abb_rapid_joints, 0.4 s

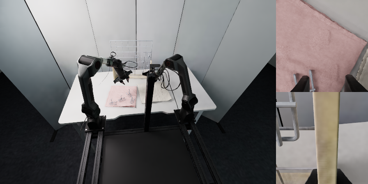R joints 34 124 -57 56 -47 -27, 474 -148 88, 91 -11 -41, -11 -99 1, 11. L joints -30 102 -63 -8 37 -49, 325 94 113, 23 -24 -94, 36 -88 31, 30. Camera -487 81 780, 71 -8 -70, -11 -99 0
T_ROB_R: MoveAbsJ [34.2,123.8,-57.3,55.6,-46.9,-26.8], vmax, fine, tool0;
T_ROB_R: g_MoveTo 11.2;
T_ROB_L: MoveAbsJ [-30.4,101.5,-62.7,-7.7,37.3,-48.8], vmax, fine, tool0;
T_ROB_L: g_MoveTo 30.2;

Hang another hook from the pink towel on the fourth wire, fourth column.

T_ROB_R: MoveAbsJ [34.5,123.7,-57.2,55.7,-46.9,-26.7], vmax, fine, tool0;
T_ROB_R: g_MoveTo 0.0;
T_ROB_L: MoveAbsJ [-41.5,113.3,-79.3,3.4,62.8,-73.3], vmax, fine, tool0;
T_ROB_L: g_MoveTo 29.9;
